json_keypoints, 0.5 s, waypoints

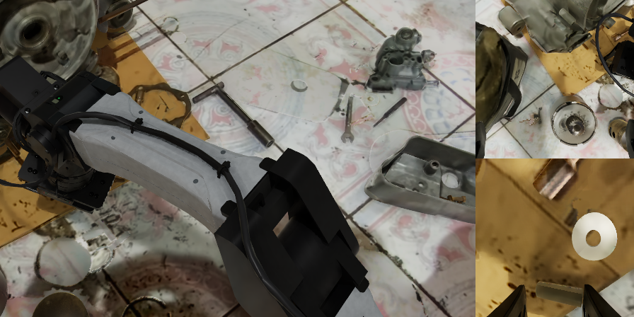R 356 154 22, 17 22 -96, -29 -92 -26, 40. L 275 316 299, 44 -4 -90, -2 -100 3, 98. Camera -9 -5 714, 51 -8 -85, -4 -100 7
{"right": {"points": [335.0, 127.7, 137.4, 364.2, 181.7, 30.1, 347.0, 126.5, 14.3]}, "left": {"points": [222.9, 319.9, 407.3, 274.2, 256.7, 301.2, 276.2, 374.7, 297.5]}}

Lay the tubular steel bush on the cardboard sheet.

{"right": {"points": [343.5, 111.1, 168.3, 366.6, 165.9, 60.9, 362.4, 117.1, 47.2]}, "left": {"points": [222.9, 319.9, 407.5, 274.2, 256.6, 301.4, 276.3, 374.7, 297.8]}}
